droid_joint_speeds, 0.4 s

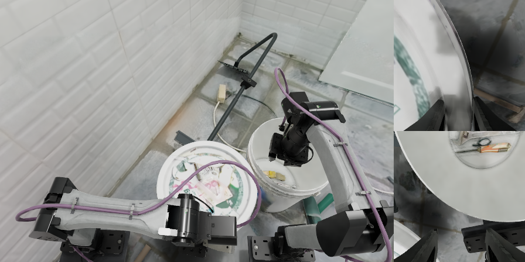R joints 7 81 83 -91 -3 24, 224 -272 418, 1 6 -100, -28 -96 -6, 41. L joints -92 98 90 -73 -6 8, 7 -34 378, 9 -15 -98, -98 15 -12, 23. Camera -108 -19 1077, 55 1 -84, 4 -100 2

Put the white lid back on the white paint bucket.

[0.63, -0.30, -0.16, -0.02, -0.01, 0.31, 0.53, 0.00, 0.00, 0.00, 0.00, 0.00, 0.00, 1.00]
